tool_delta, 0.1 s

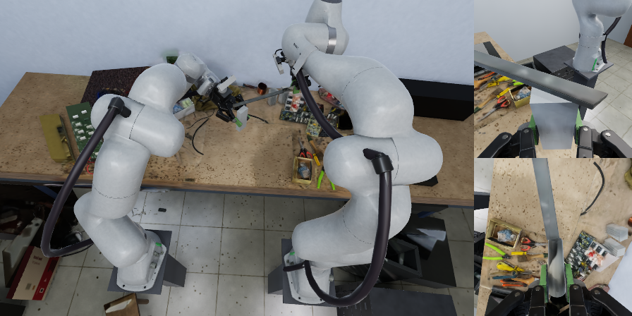R 242 742 736, -7 100 0, -26 -2 97, 23. L 45 823 637, 70 33 -63, -66 -4 -75, 42. Camera 1109, 2 87 49, 100 -2 0

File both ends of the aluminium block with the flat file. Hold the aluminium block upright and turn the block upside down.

R500499501500500500478 L500500489497497501460
